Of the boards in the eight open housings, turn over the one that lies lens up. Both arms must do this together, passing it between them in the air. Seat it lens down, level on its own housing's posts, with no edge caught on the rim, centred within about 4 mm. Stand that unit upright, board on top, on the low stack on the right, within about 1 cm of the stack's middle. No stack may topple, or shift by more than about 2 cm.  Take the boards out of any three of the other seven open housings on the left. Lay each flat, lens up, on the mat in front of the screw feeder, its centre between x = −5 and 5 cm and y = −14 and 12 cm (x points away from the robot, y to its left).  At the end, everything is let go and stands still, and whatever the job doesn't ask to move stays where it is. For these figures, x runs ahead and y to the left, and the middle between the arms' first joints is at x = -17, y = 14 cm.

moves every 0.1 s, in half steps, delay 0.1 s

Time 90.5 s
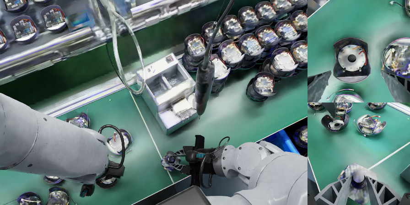C569 R514688275427567513517500599020e611612217 L464688269500600499402500520074e450546264

R506494503
R508494503
R508494501
R508494501
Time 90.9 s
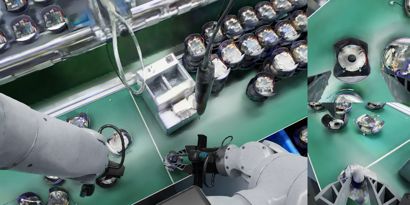C569 R515688275427567513517500599021e611611217 L464688269500600499402500520074e450546264

R506494501
R504494502
R500494502
R498494502
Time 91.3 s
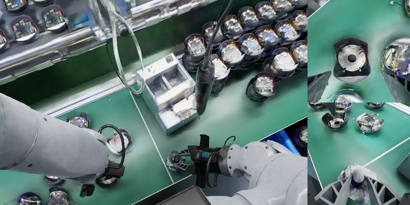C569 R516687275427567513517500599021e612610217 L464688269500600499402500520074e450546264

R498496502
R498496502
R498496502
hold
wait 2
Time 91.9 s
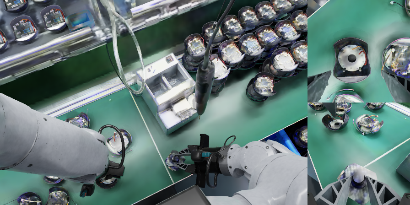C569 R516687275427567513517500599020e612610217 L464688269500600499402500520074e450548265

hold
L512522505502494500500
L521544510502488500500
L518546504498492498500
L508536499e480542520
L498520498e477526508
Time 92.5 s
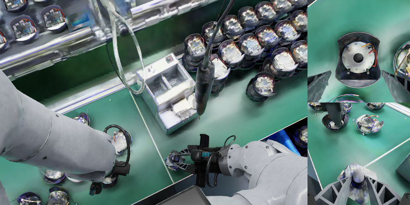C569 R516687275427567513517500599020e612610217 L467694271500600500401500515074e450553268

L500508498
L500502502500500500493
L500502502500500500493
L500502502500500500490
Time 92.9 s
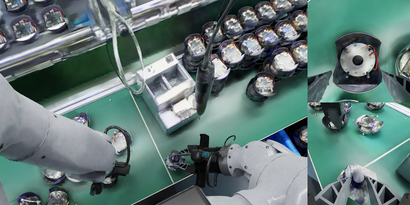C569 R516687275427567513517500599020e612610217 L467696271500600500401500514070e448556269

L500502500500500500493e484506498
L500502500500500500489e484506498
L500502500500500500489
L500492500500500500490
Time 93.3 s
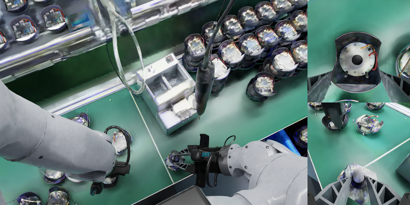C569 R516687275427567513517500599020e612610217 L467696271500600500401500514066e446556269

L500484500
L512482497500490500490
L526486497500480500490
L530490499502472500490
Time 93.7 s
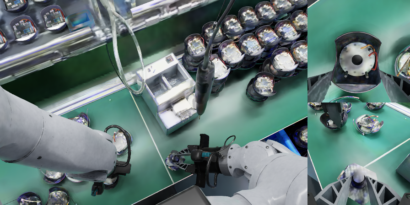C569 R516687275427567513517500599020e612610217 L468694270500600500400500509066e446555268

L524494500502468500490
L522498498500466498490
L524498500498464498490
L524498502500464500490
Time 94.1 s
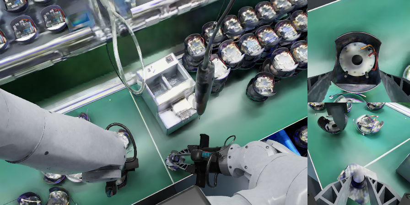C569 R516687275427567513517500599020e612610217 L473693270500600500402500481066e444556268

L526498505500464500490
L528500503500464498490
L528500505500464498490
L526502503500464500490
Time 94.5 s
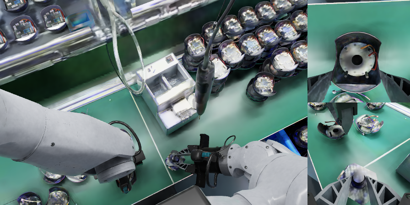C569 R516687275427567513517500599020e612610217 L478693271500600500410500456066e441560269

L528502505500464500490
L528502505500464498490
L527502507500464498490
L526504505498464498490
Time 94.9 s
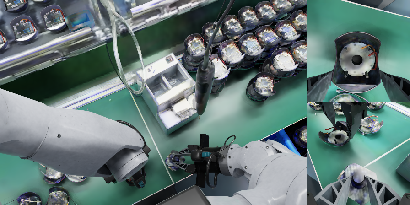C569 R516687275427567513517500599020e612610217 L482693272499600501423500436066e439564270

L525504507500464498490
L525504507500464498490
L526504505500464498490
L523504506500464498490
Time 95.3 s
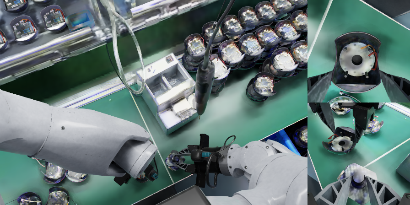C569 R516687275427567513517500599020e612610217 L487694273499600501443500418066e437571271

L522504504498464498490
L519506506498462498490
L519508506500462498490
L519510508500466498490e500530504
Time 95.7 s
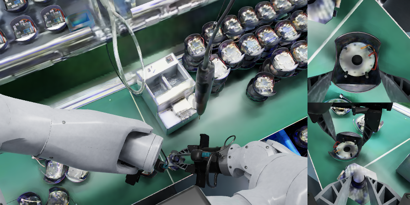C569 R516687275427567513517500599020e612610217 L491695275499600501470501405066e434578271

L521512508498468498490e509522507
L509508507500484500490
L506504501
L504502500500500498514
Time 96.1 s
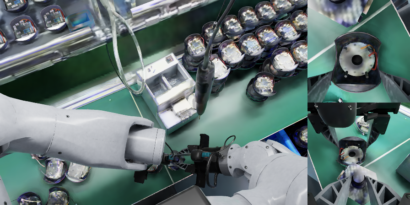C569 R516687275427567513517500599020e612610217 L492696275499600500484500401066e434582272

L506502499500500498511
L502502498500500500507
hold
hold
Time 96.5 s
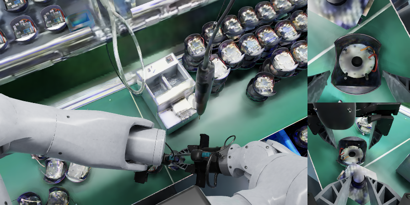C569 R516687275427567513517500599020e612610217 L493697275500600500484500401077e434582272

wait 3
L500476500
L500452500
L480454498497492490500e474436477
L460470494492482481500e446440460
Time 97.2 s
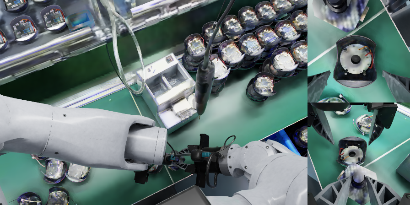C569 R516687275427567513517500599020e612610217 L494690274504600498485499401077e430577269

L436478494492478481500
L441480490492478479500
L462488494495484487500
L468490495495486489500
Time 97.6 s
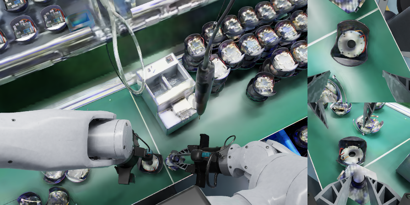C569 R516687275427567513517500599020e612610217 L485687273516599495496495400077e419571261

L471486491493486485500
L463488492493486487500
L476494496497492494500
L480494496498492496500
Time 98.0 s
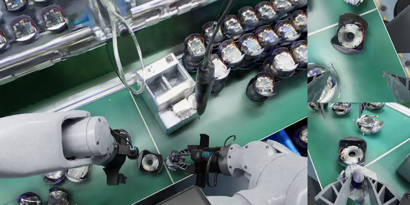C569 R516687275427567513517500599020e612610217 L480685272525597492503491400077e412569253

L484492494497492494500
L480494496497492494500
L482496498499492494500
L482494498499492494500
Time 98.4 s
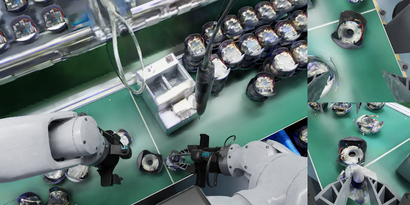C569 R516687275427567513517500599020e612610217 L476683271530595492508489401077e408568248

L484494496497494494500
L486496497497494494500
L490498499
L494500499
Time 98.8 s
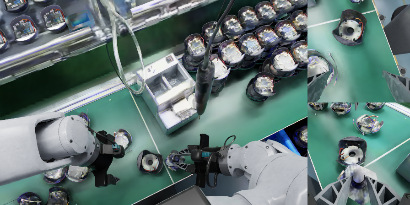C569 R516687275427567513517500599020e612610217 L475682270534594491511487401077e406568245

hold
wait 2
R490494499485506509490 L500496500501492488500
R480488500472512515490 L504490500504484476500
R479488508470514517490 L502490498503478472495
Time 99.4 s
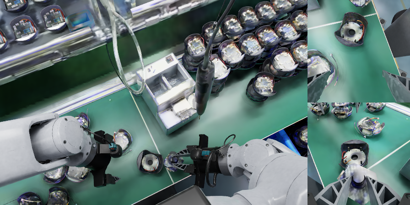C569 R514686274424565509519508598020e611611217 L475682271540592494513487402077e404569241

R477486508470514517490 L504490496503478472495
R477488508470514517490 L504490498503478472500
R477486506470514519490 L506490499503480470500
R478488504470514519490 L504492498503480470500
